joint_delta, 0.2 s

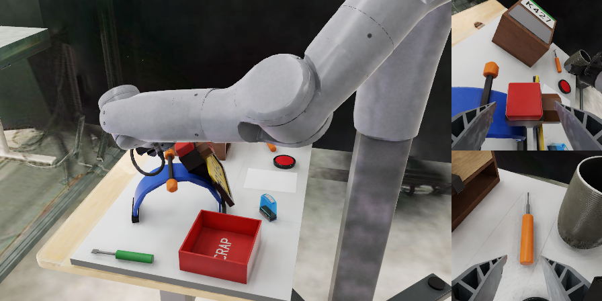R joints -85 -52 25 -90 79 -44 -86, 255 -311 62, 30 -65 -70, -91 -41 0, 35. L joints 51 -63 -42 -55 -25 32 -68, 440 44 206, -6 -79 -61, -80 -33 50, 62. Camera 131 865 680, 20 -85 -49, -97 -23 0

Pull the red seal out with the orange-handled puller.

R496497503502500497503499 L497499501503501500499499
